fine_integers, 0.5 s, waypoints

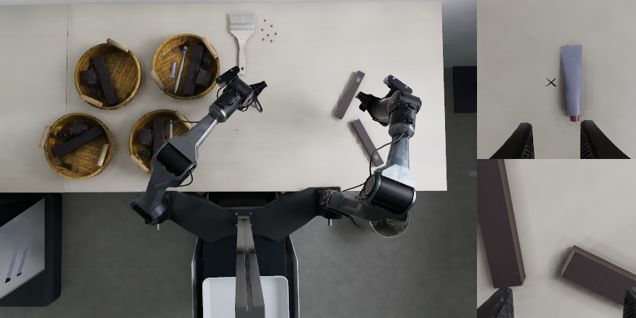R 295 -427 129, 11 -3 -99, -61 -79 -4, 56. L 357 -18 92, 13 -10 -99, 48 -86 15, 24. Camera 110 2 1146, 4 1 -100, -3 -100 -1
29460,-42669,12879,-29587,10122,-1729,5612,35686,-1823,9160,29115,7619,1496,2425

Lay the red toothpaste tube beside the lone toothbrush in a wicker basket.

29567,-41770,12288,-29793,9792,-1150,5557,36093,-3620,8975,28810,8158,1408,2532
